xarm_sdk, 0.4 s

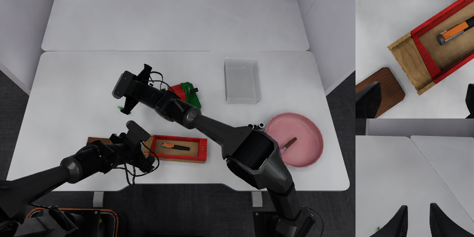R 427 174 191, 59 68 -43, 81 -46 37, 22. L 227 115 99, 33 -28 -90, -64 -77 1, 86. Camera -4 -4 876, 41 0 -91, 0 -100 0
right.set_servo_cartesian([427.3, 174.4, 191.5, 139.4, -55.1, 95.4])
right.set_gripper_position(187)
left.set_servo_cartesian([227.5, 115.4, 99.4, 179.7, -25.9, -39.8])
left.set_gripper_position(729)

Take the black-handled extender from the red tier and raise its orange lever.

right.set_servo_cartesian([403.2, 119.3, 160.7, 150.3, -44.7, 89.8])
left.set_servo_cartesian([227.5, 115.4, 99.4, 179.6, -25.9, -39.8])
left.set_gripper_position(736)
